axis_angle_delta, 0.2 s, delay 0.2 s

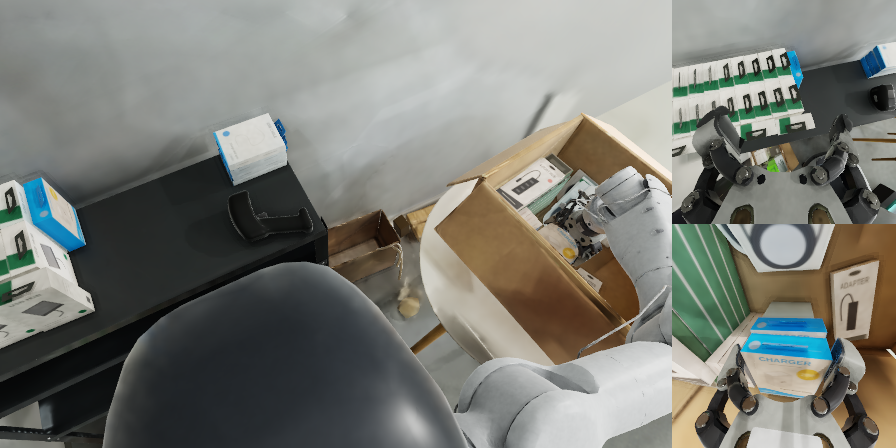R 212 -726 139, 11 -3 -99, -99 -7 -11, 114. L 560 355 510, 80 -20 -57, -24 -97 1, 120. Camera 77 -36 1081, 41 -22 -88, -48 -88 0

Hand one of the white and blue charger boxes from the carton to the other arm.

right position: -0.1 -0.2 1.0; rotation: -0.27 0.69 -0.67 0.1; gripper: 10.6
